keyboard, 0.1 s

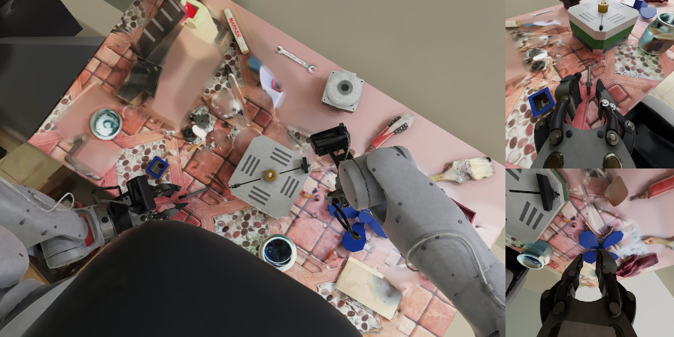R 188 974 96, 0 100 0, 94 0 34, 23. L -155 1046 96, 87 34 35, 37 0 -93, 23. Camera 1078, 0 99 15, 100 0 0

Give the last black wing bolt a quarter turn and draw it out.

R> a11 r1 w8 x1 L> r4 w1
